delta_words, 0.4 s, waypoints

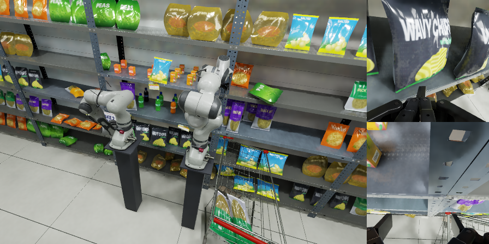R 324 619 1395, 14 87 47, 97 -2 -25, 88. L -475 1322 1626, 73 53 44, 66 -36 -66, 0. Camera 1415, 4 56 83, 100 -6 0

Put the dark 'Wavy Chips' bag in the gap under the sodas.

L left 21 up 146 near 16 tipnear 8 ccw 17 tipright 15 open 1
